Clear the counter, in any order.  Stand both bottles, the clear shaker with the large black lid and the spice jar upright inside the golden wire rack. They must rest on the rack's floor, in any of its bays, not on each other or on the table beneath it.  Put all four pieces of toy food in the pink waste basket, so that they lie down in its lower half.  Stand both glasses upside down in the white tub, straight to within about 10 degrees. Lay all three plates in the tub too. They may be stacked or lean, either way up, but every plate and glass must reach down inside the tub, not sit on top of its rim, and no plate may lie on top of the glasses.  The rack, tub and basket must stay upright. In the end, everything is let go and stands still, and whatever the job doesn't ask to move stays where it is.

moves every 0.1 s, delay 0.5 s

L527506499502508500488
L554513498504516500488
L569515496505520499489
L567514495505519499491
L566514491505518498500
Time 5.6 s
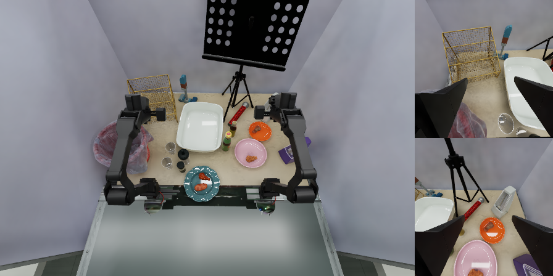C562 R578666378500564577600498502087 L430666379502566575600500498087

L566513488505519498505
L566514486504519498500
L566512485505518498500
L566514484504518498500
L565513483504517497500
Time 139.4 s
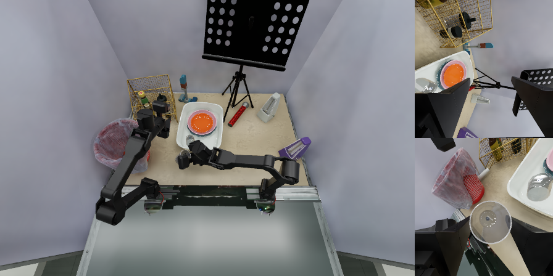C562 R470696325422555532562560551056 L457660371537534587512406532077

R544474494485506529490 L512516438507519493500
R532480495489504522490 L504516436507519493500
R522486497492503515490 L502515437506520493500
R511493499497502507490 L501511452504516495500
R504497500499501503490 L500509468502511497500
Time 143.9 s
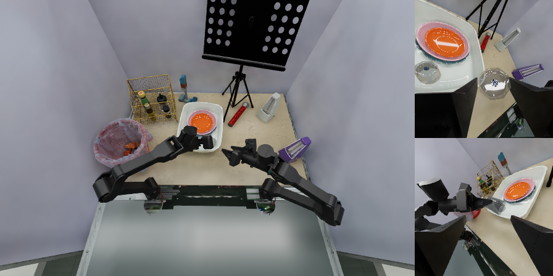C562 R523672326423535554563559551082 L501687348557565550582449473048

R509499506507493483500 L501536513499505513490
R506499503505495488500 L501544507500503507490
R503499502502498494500 L501547503
L501544501
L501533501
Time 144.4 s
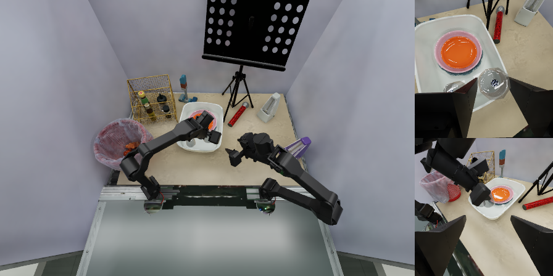C562 R529673330438555556573515567082 L503695360530586542590490457048

L501524501
L500512502
L500507501
L500503500
hold
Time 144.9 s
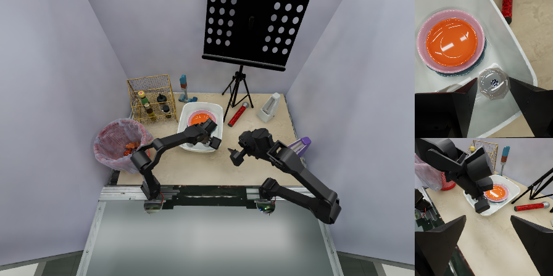C562 R532673332444562555569497572082 L503718363520590539588501452048

L500499500500500500520
L500499501500500499520
L500500501500500500520
hold
hold
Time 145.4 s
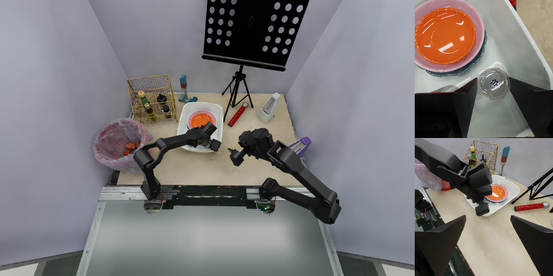C562 R532673332444562555569497572082 L503724363521590539588501452048

hold
hold
hold
L497477500
L495455500
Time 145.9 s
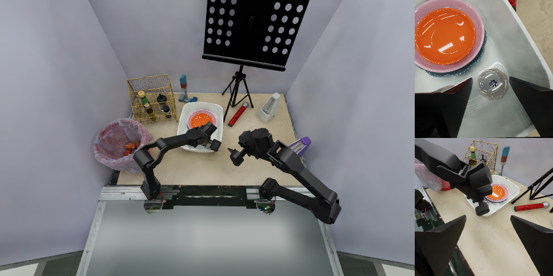C562 R532673332444562555569497572082 L503724364521590539588501452068

L484447502502497498500
L473454504503495497500
L457463507505492496500
L447466509506490496500
L441468507507489496500
L441468504508489496500
L441469501508489497500
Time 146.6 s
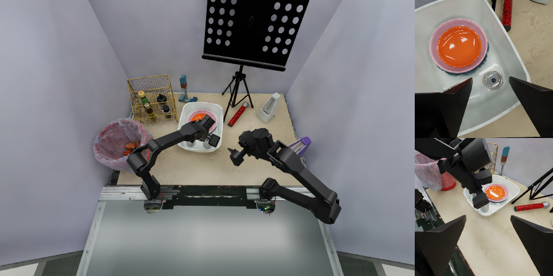C562 R532673332444562555569497572082 L499708364521589541589500455068

L441468500508489497500
L441469498508488498500
L441468498509487499500
L442468496509487500500
L442467494509487501500
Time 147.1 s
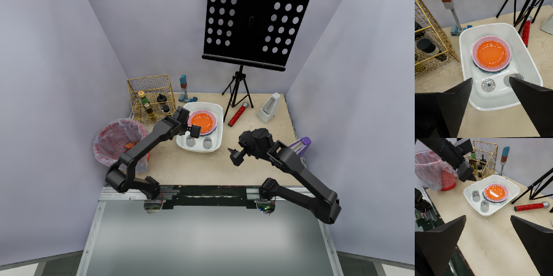C562 R532673332444562555569497572082 L475692368518582554595498470068

L446467491509488502500
L448469490509489502500
L463477493507492502500
L475484495504494501500
L489493498502498501500
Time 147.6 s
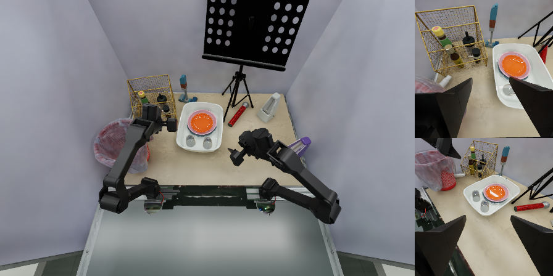C562 R532673332444562555569497572082 L442674368506572569600499493068

L496498499
hold
hold
hold
hold
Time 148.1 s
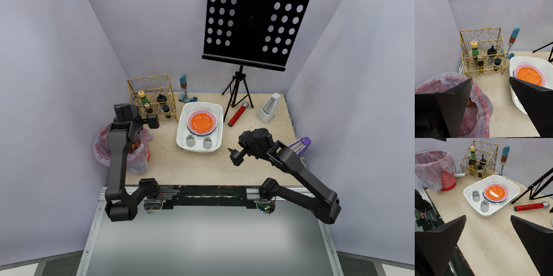C562 R532673332444562555569497572082 L423662365493564577600501508068

hold
hold
hold
hold
hold
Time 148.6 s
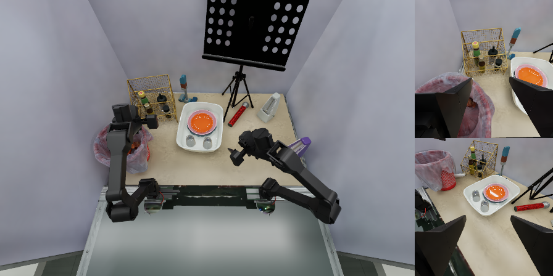C562 R532673332444562555569497572082 L422662365493563577600501508068

hold
hold
hold
hold
hold
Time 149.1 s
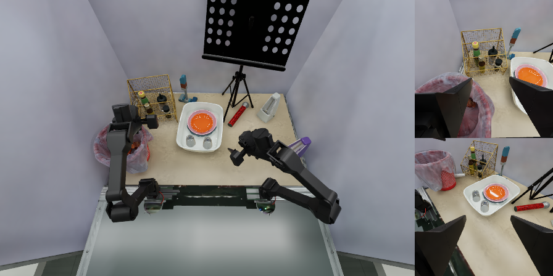C562 R532673332444562555569497572082 L422662365493563577600501508068

done
